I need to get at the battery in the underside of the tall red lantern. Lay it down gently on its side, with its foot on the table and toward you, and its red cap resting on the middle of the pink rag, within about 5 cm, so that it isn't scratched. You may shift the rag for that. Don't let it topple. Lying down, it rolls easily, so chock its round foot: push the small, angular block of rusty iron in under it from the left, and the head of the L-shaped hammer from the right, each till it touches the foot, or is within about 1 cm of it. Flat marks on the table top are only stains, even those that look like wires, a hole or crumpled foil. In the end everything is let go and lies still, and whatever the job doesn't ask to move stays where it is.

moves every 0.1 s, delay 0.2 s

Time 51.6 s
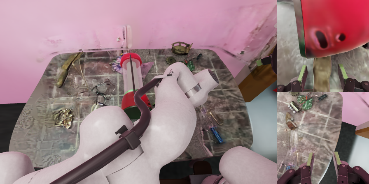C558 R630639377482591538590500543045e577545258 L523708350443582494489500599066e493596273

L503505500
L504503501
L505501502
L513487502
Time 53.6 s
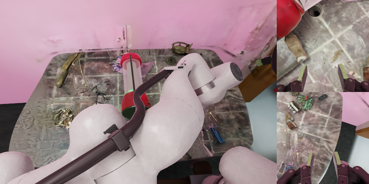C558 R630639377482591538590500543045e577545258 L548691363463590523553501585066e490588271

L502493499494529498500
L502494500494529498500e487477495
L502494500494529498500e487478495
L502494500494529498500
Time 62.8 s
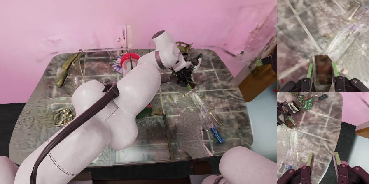C558 R631639377482591538590500543045e577545258 L575703388558577473457501410040e479619307

L498495498
hold
L500502499
L501503500
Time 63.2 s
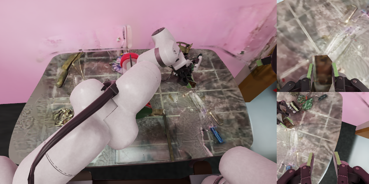C558 R631639377482591538590500543045e577545258 L574700387557577472456500410040e479616306

L501502500
L501501501
L501501501
L501501501
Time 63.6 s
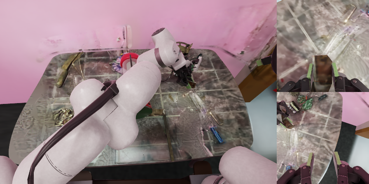C558 R631639377482591538590500543045e577545258 L574700387557577472456500410040e479616306

L501501502
L501501502
L501501502
L489485496500496500490
L478468490500493500490
L467452483500490500490
L460440476500489500490
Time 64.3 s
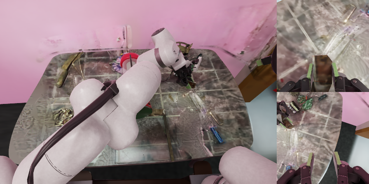C558 R631639377482591538590500543045e577545258 L572698387558577473458500409040e479609303

L455436469499488500490
L451438466499487500490
L445444464499487500490
L441450464499487500490
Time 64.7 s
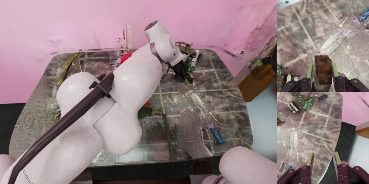C558 R631639377482591538590500543045e577545258 L564682384560577479466501406040e478591295

L441459465499488499490
L443466468499489499490
L448473471499490499490
L449478474499492499490
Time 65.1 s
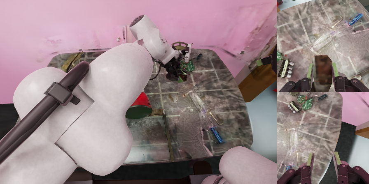C558 R631639377482591538590500543045e577545258 L551669376562577486477501403040e472572283

L450481476499492499490
L450483478500493499490
L449485479500493499490
L449488479500493499490
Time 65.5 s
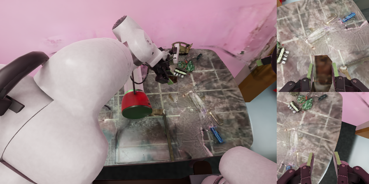C558 R631639377482591538590500543045e577545258 L537665370562577489483500401040e462561276

L449489479500494499490
L449491480500494498490
L449492480500494498490
L451493481500494498490
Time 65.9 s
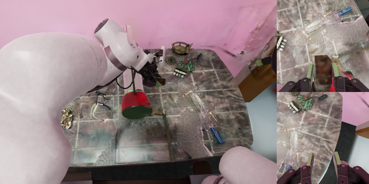C558 R631639377482591538590500543045e577545258 L521663364562578493489500401040e448553272

L451493480500494498490
L452493480500494497490
L453493480499494497490
L453493480499493497490
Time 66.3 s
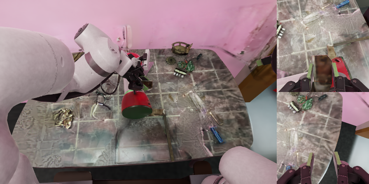C558 R631639377482591538590500543045e577545258 L507663360562579496493501400040e433548269

L453493481498493497490
L454493482498492497490
L454495482498492497490
L455497482499492497490
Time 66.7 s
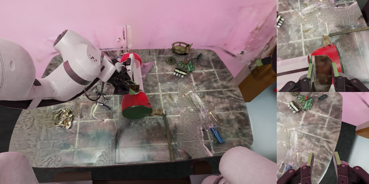C558 R631639377482591538590500543045e577545258 L494663355562579499496501400040e418546266

L457498482499492497490
L461508483499492497490
L465517485499492498490
L470523487499493498490
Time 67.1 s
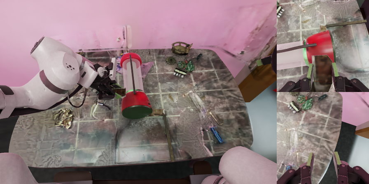C558 R631639377482591538590500543045e577545258 L480663351563578502502501400040e404547261

L478533490499496499490
L485540494499497499490
L492540498
L496546501500497502490
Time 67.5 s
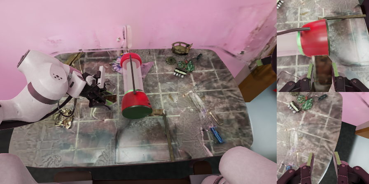C558 R631639377482591538590500543045e577545258 L472672345566575504505500400040e401547261

L498551504500498503490
L497548507500498505490
L496549511501499506490e646507514
L495548517502499507490
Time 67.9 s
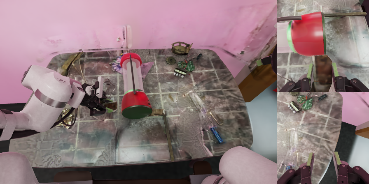C558 R631639377482591538590500543045e577545258 L473683341568573503507498400040e411547266

L493547519503500508490e642528511
L491548519503500509490
L490544516502500508490
L490538515501499506490
